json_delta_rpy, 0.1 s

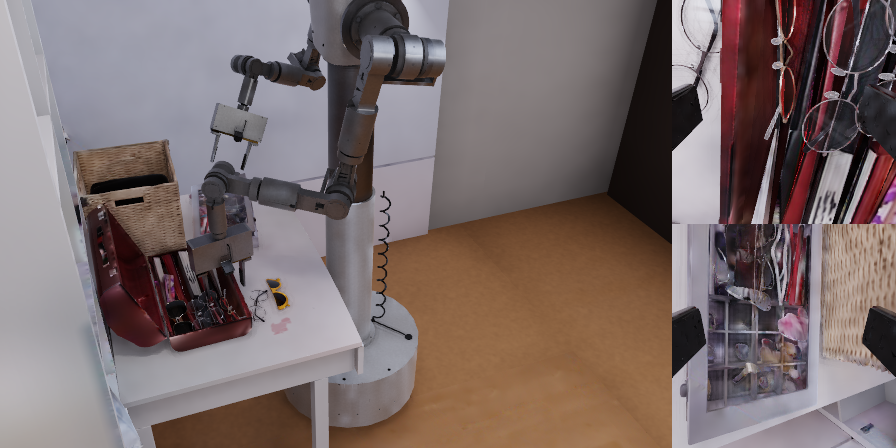R 352 -201 207, 40 35 -85, 91 -5 41, 94. L 444 288 96, 0 0 -100, 97 26 0, 94. Base. Camera 555 1777 1303, -23 -79 -56, -96 28 0

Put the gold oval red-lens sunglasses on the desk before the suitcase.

{"left": {"grip": 0.93}}
